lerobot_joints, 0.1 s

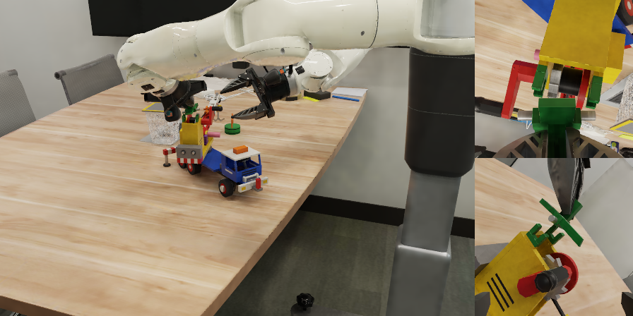R joints -28 -29 -6 -113 25 6 -19, 491 -61 192, 75 61 -26, 59 -43 68, 70. L joints 2 -63 22 -46 100 -12 61, 566 32 214, 7 -82 -57, 95 24 -22, 9. Camera 47 1043 529, 33 -86 -38, -93 -36 -1
{"right_j1.pos": -27.7, "right_j2.pos": -29.2, "right_j3.pos": -5.9, "right_j4.pos": -112.7, "right_j5.pos": 24.7, "right_j6.pos": 6.0, "right_j7.pos": -18.8, "right_grip.pos": 77, "left_j1.pos": 1.6, "left_j2.pos": -62.7, "left_j3.pos": 21.9, "left_j4.pos": -46.5, "left_j5.pos": 99.8, "left_j6.pos": -11.5, "left_j7.pos": 61.5, "left_grip.pos": 11}

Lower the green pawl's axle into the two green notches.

{"right_j1.pos": -27.7, "right_j2.pos": -29.2, "right_j3.pos": -5.9, "right_j4.pos": -112.7, "right_j5.pos": 24.7, "right_j6.pos": 6.0, "right_j7.pos": -18.8, "right_grip.pos": 78, "left_j1.pos": 2.5, "left_j2.pos": -63.1, "left_j3.pos": 22.0, "left_j4.pos": -45.5, "left_j5.pos": 99.9, "left_j6.pos": -10.7, "left_j7.pos": 61.5, "left_grip.pos": 0}
